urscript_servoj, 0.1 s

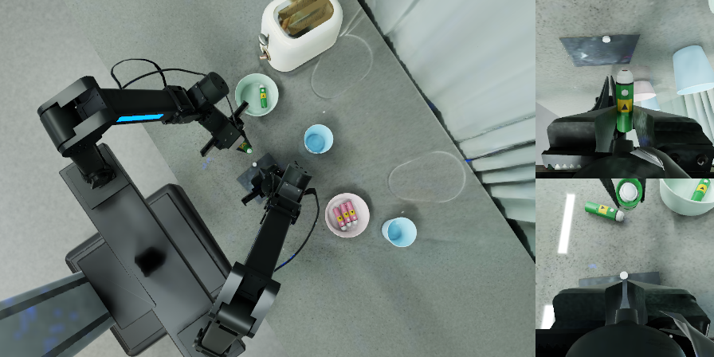R joints 28 122 70 -18 -30 124, 338 28 69, 0 59 -81, 100 -1 -1, 4. L joints -4 105 45 1 51 64, 341 97 125, 25 -79 -56, 97 20 14, 18. Camera 304 -56 1131, 4 5 -100, 82 -58 0
servoj([0.4816, 2.1270, 1.2264, -0.3114, -0.5225, 2.1608]) # right
rq_move(242) # right
servoj([-0.0701, 1.8281, 0.7825, 0.0120, 0.8892, 1.1224]) # left
rq_move(201) # left

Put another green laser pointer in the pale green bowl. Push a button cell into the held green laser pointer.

servoj([0.4457, 1.9982, 1.2382, -0.4121, -0.6264, 2.1473]) # right
rq_move(245) # right
rq_move(255) # left
